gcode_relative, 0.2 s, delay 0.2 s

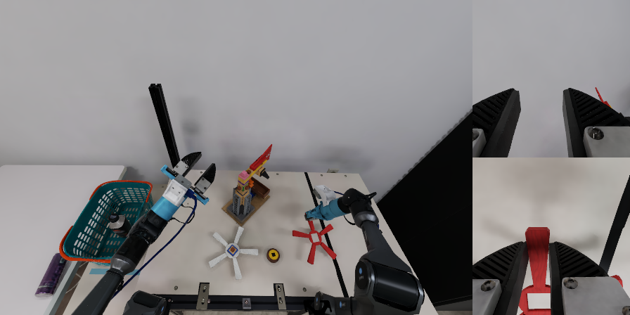R 302 -297 109, 25 24 -94, 24 -95 -18, 21. L 324 121 415, 78 -56 27, -43 -80 -43, 40. Camera -87 36 853, 70 -2 -71, 1 -100 3

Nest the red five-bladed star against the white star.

T1 G91 G1 X-1.4 Y24.9 Z9.2 A2.6 B-2.9 C4.0 S0.0
T2 G91 G1 X-8.2 Y1.9 Z-14.3 A5.4 B-1.8 C0.2 S39.0
